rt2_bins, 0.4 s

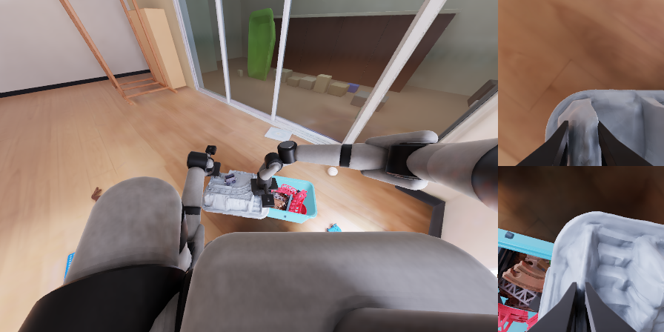R 377 0 245, -18 -2 -98, -6 100 -1, 6. L 545 233 238, 55 -11 -83, -14 -99 5, 20. Base. Camera 62 58 772, 70 0 -72, 0 -100 -1

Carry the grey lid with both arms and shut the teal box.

0 124 71 128 128 127 123 255 128 68 129 128 126 123 255 128 128 128
